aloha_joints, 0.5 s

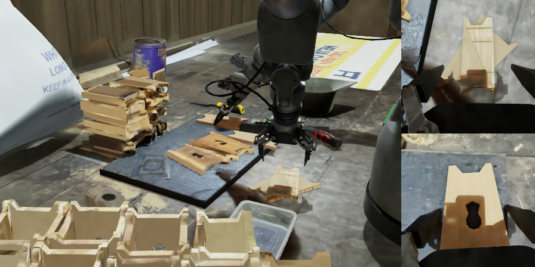R joints -19 64 -58 50 88 -13 18, 604 -205 27, 53 7 -84, 12 -99 0, 100. L joints 21 -39 72 -102 -37 34 3, 252 104 78, 8 -33 -94, -97 -25 0, 101. Camera -52 1023 551, 47 -79 -38, -86 -51 0
[0.365, -0.685, 1.264, -1.786, -0.645, 0.601, 0.046, 1.00, -0.323, 1.113, -1.015, 0.866, 1.528, -0.220, 0.310, 0.99]

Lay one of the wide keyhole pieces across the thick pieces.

[0.365, -0.685, 1.264, -1.786, -0.645, 0.601, 0.046, 1.00, -0.323, 1.114, -1.015, 0.866, 1.528, -0.221, 0.310, 0.83]
